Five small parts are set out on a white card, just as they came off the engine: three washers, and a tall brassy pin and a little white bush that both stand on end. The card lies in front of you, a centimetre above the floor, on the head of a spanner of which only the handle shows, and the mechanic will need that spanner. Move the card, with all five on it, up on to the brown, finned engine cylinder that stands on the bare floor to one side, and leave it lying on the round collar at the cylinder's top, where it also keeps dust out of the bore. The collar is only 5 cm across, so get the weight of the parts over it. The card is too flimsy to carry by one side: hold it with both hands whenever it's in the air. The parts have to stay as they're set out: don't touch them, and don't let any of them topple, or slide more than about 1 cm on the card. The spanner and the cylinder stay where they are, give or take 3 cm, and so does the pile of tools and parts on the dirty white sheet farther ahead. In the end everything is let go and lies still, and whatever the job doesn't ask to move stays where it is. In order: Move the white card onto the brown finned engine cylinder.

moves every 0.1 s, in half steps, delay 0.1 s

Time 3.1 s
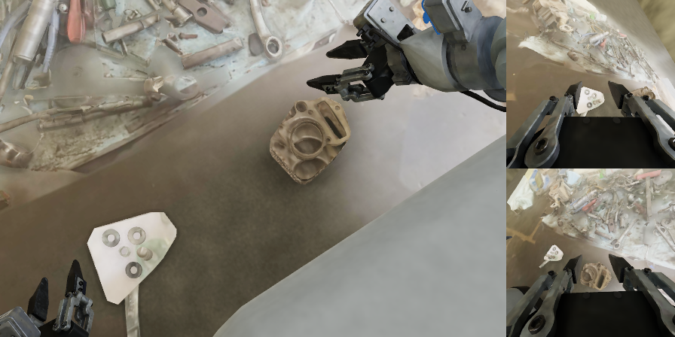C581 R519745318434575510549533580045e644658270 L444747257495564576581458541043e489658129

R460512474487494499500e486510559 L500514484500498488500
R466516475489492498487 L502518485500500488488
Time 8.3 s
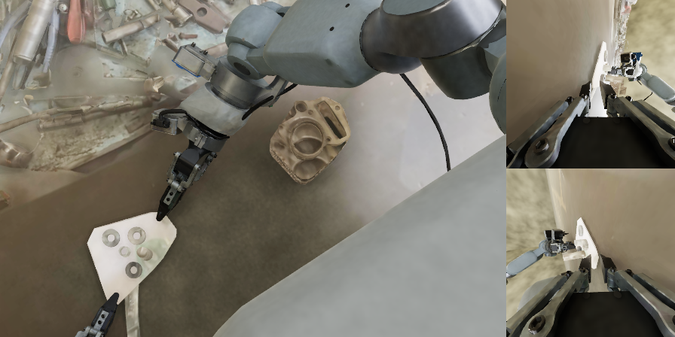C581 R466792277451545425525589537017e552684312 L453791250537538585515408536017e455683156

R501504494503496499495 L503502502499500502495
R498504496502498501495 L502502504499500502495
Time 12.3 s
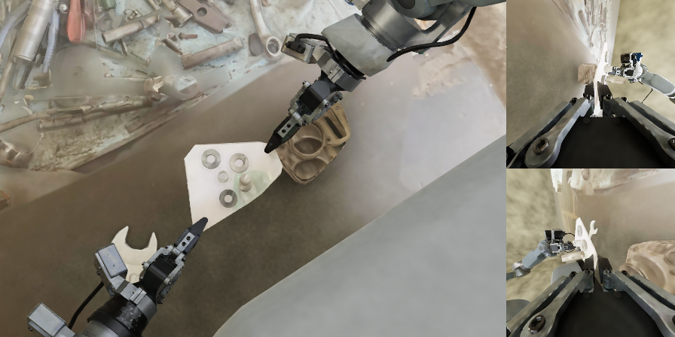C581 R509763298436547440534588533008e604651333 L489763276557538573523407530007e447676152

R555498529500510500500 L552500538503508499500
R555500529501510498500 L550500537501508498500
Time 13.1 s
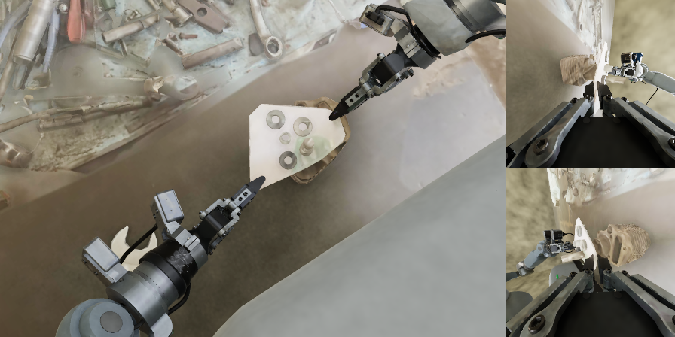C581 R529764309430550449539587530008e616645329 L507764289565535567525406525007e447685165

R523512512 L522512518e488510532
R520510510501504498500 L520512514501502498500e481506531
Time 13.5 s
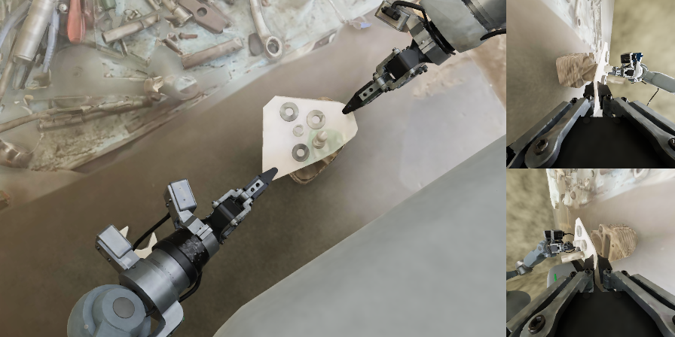C581 R533766311429550451540586530008e616645328 L510766292567534566525406524007e446687170

R502514501 L503514502
R499514502 L501514503
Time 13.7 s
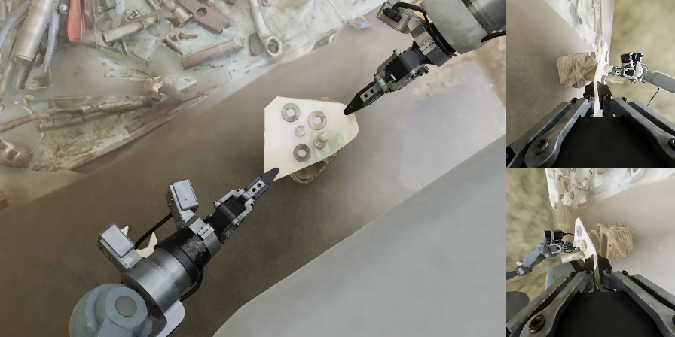C581 R533767311429551451540586531008e616646328 L511768292567534566525406524007e446687170

R497514501 L501514503e488502516
R497512501 L501512503e485500517
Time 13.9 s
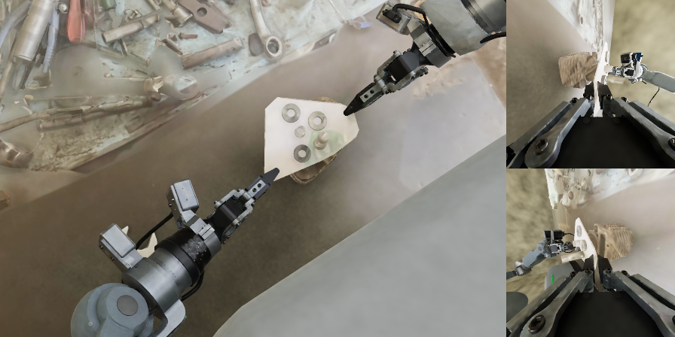C581 R533769311429551451541586531008e615647328 L511769292567534566525406524007e445688172

R498508499 L499508502
R498508499 L500508500
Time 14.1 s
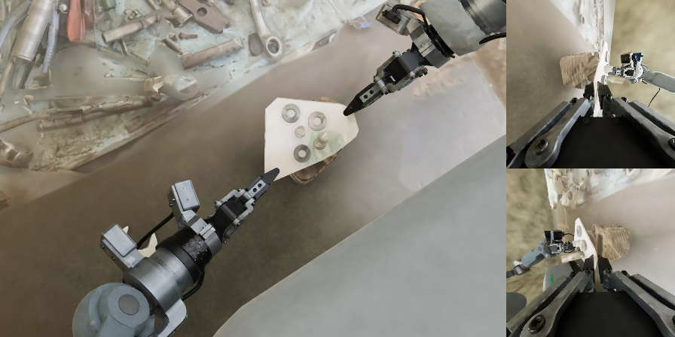C581 R533769311429551451541586531008e615648328 L511770292567534566525406524007e444688173

R498504499 L500506500
R498504499 L501504503
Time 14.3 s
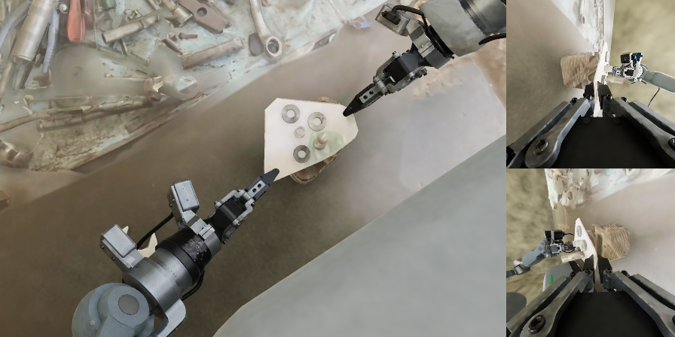C581 R533770311429550451540586530008e614648328 L511770292567534566525406523007e444688173

hold
hold
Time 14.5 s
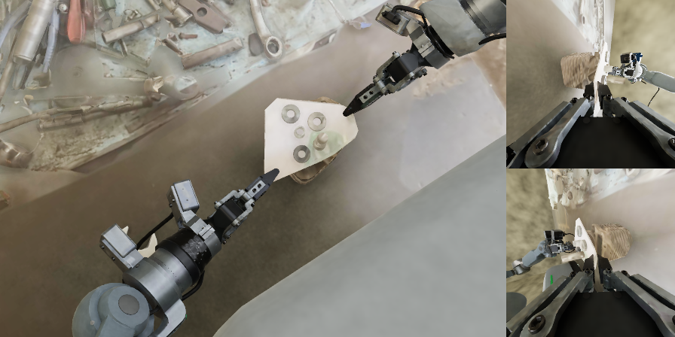C581 R533770311429550451540586530008e614648328 L511771292567534566525406523007e444688173

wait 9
R498502499500500500514 L500500500500500500514
R500500500500500500513 L500500500500500500514
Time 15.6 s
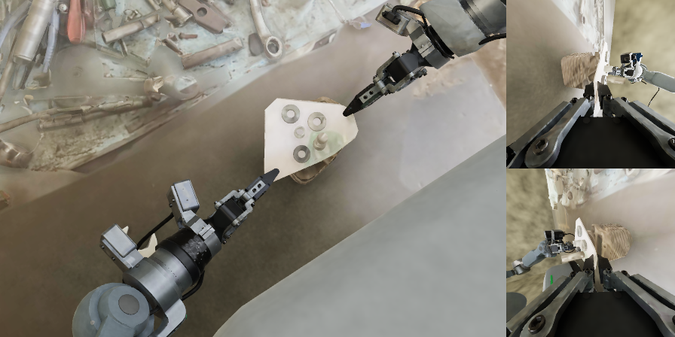C581 R533770311429550451540586530010e614648328 L511771292567534566525406523009e444688173

R502500501500500500511 L497498498500500500511
R508498507 L493498496
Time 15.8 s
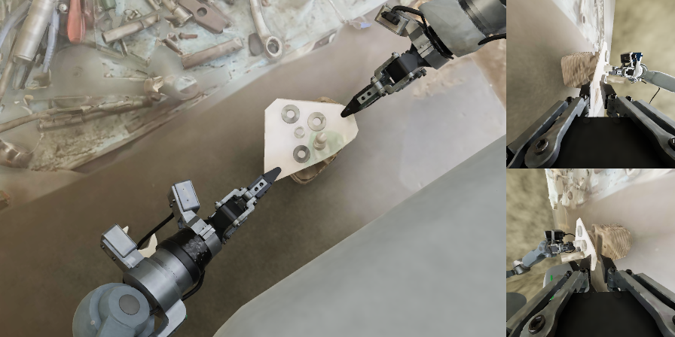C581 R533770311429550451540587530020e614648328 L511771292567534566525406523020e444688173

R518496513 L484494488
R528494519 L477490479e474482489
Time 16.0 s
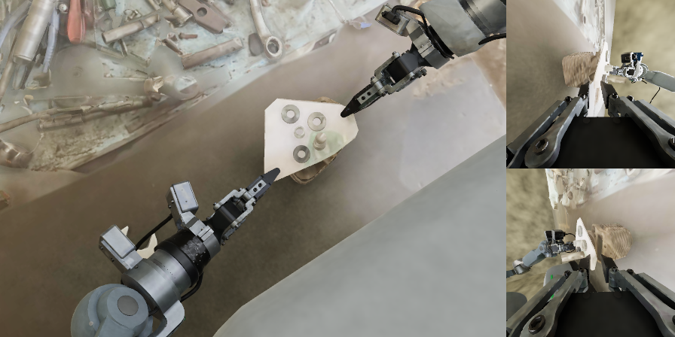C581 R534769311429550450540587530020e614648328 L510771291567534566525406523020e443687173

R537486527501500498515 L468482472500500500516e467472480
R541474532500500500515 L467472469500500500516
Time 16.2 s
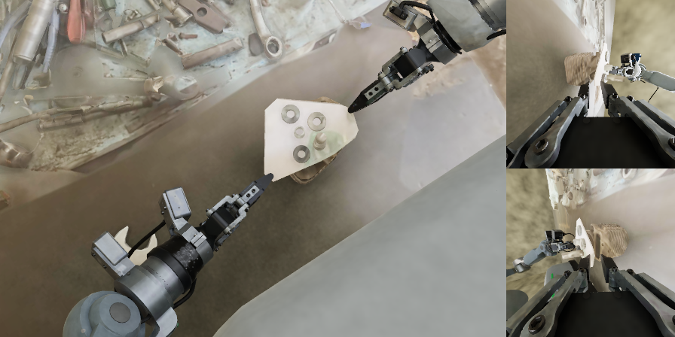C581 R537768313429550450540587530024e615647328 L506770287567535565526406524025e440684171

R540456534502500501525 L468450472501500498525
R540446531503500499518 L471438471501500498517
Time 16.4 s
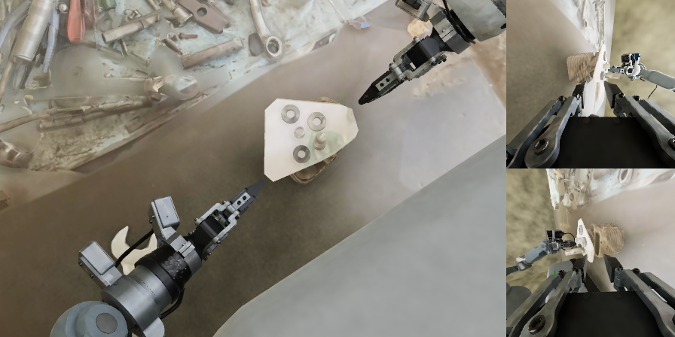C581 R541765317429550450540587531038e618643328 L503766284567535565525406524039e437681167

R526436523500502500511 L477432479503498499510
R515436514 L486432485
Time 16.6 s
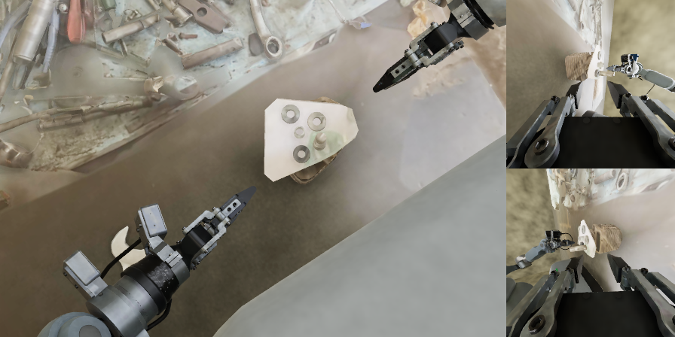C581 R545759319429551451541586530048e622638327 L500760282567535566525406524049e434676164

R508450507 L492448493
R501466505 L494462499
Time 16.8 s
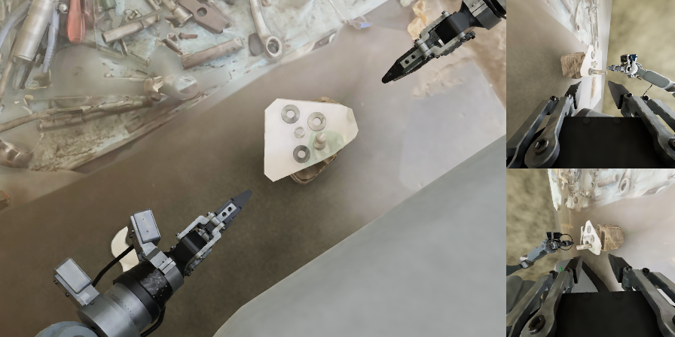C581 R546754320429550451540586530049e624635326 L499755280567534566525406523049e432673161

R499482502 L497478501e485486498
R499492502 L500490500e489492503
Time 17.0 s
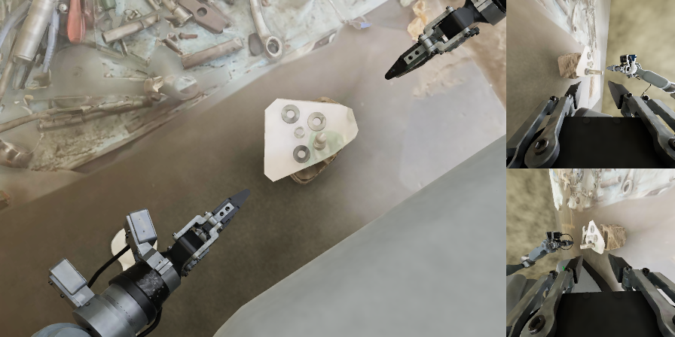C581 R546752320429550451540587530049e625633325 L499752280567534566525406523049e430672161

hold
hold
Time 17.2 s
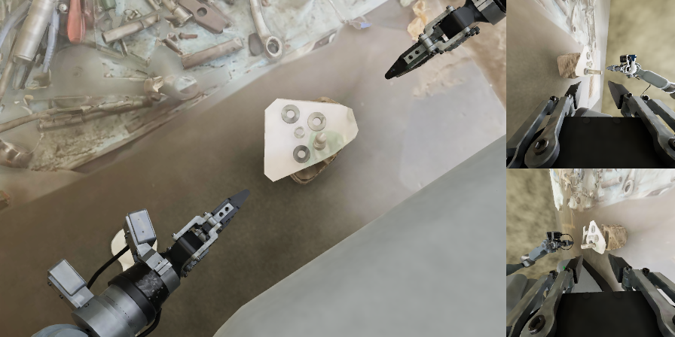C581 R546751320429550451540587530049e626633325 L499752280567534566525406523049e430671161

R501498503 L498498503
R501498503 L496498502
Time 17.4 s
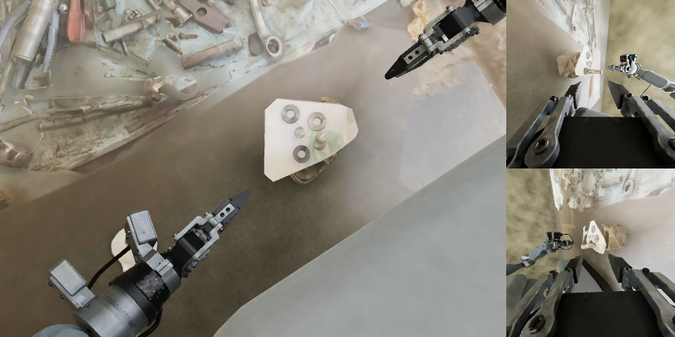C581 R546751320429550451540587530049e626633325 L499752280567534566525406523049e430671161

hold
hold
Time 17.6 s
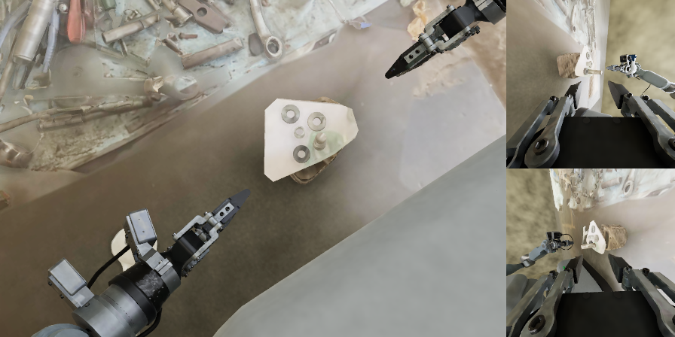C581 R546751320429550451540587530049e626633325 L499752280567534566525406523049e430671161

hold
hold
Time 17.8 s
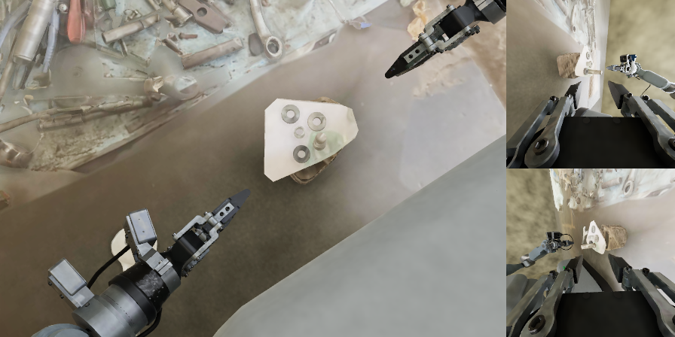C581 R546751320429550451540587530049e626633325 L499752280567534566525406523049e430671161

hold
hold
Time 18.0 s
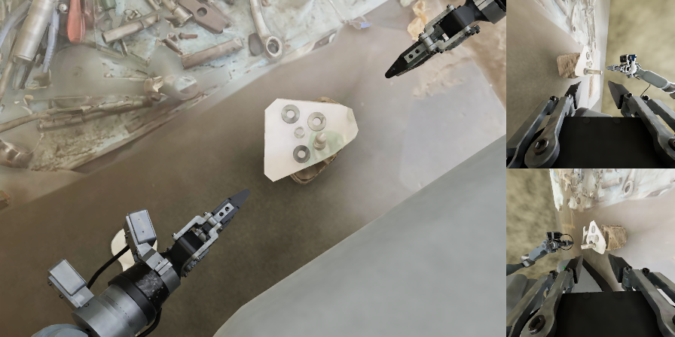C581 R546751320429550451540587530049e626633325 L499752280567534566525406523049e430671161

hold
hold
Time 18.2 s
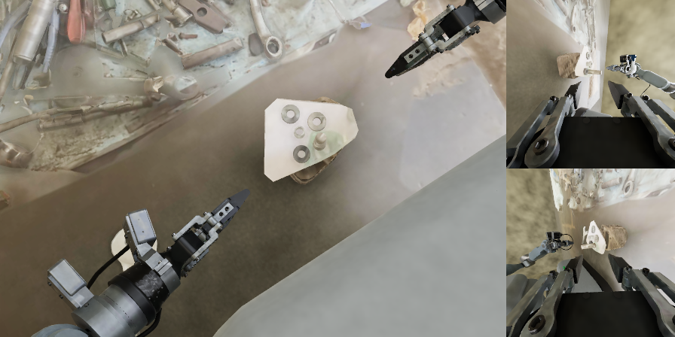C581 R546751320429550451540587530049e626633325 L499752280567534566525406523049e430671161

hold
hold
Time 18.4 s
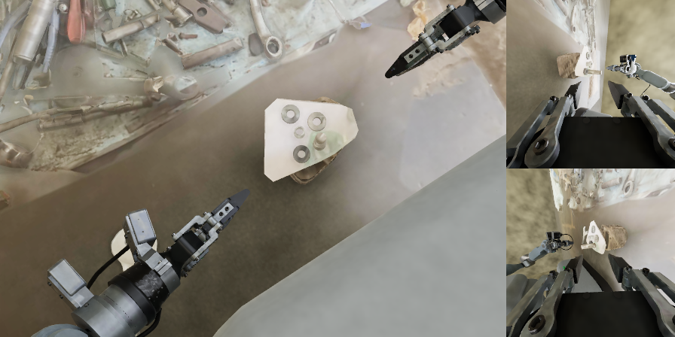C581 R546751320429550451540587530049e626633325 L499752280567534566525406523049e430671161

hold
hold
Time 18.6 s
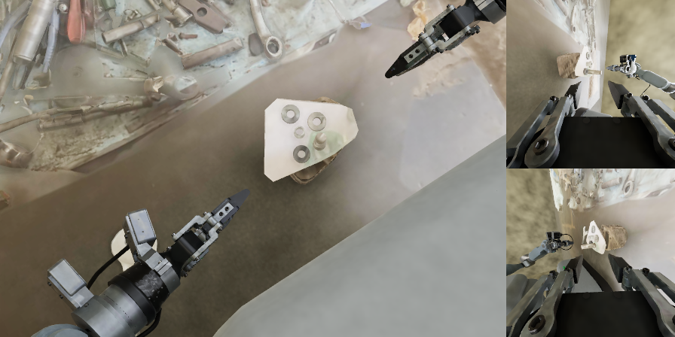C581 R546751320429550451540587530049e626633325 L499752280567534566525406523049e430671161

done
